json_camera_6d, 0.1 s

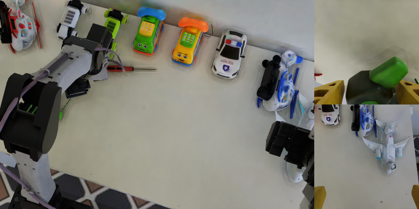R 285 71 749, 14 -18 97, 95 30 -8, 94. L -255 -69 1095, -51 15 84, 28 96 0, 54. Camera 1061, 0 -30 -95
{"right": {"position": [0.285, 0.071, 0.749], "rotation": [0.280, -0.936, -0.214, 0.950, 0.302, -0.078], "gripper": 0.094}, "left": {"position": [-0.255, -0.069, 1.095], "rotation": [0.812, -0.232, 0.536, 0.277, 0.961, -0.004], "gripper": 0.054}}

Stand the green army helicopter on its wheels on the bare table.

{"right": {"position": [0.285, 0.071, 0.749], "rotation": [0.280, -0.936, -0.214, 0.950, 0.302, -0.078], "gripper": 0.094}, "left": {"position": [-0.260, -0.067, 1.098], "rotation": [0.811, -0.232, 0.537, 0.277, 0.961, -0.004], "gripper": 0.049}}
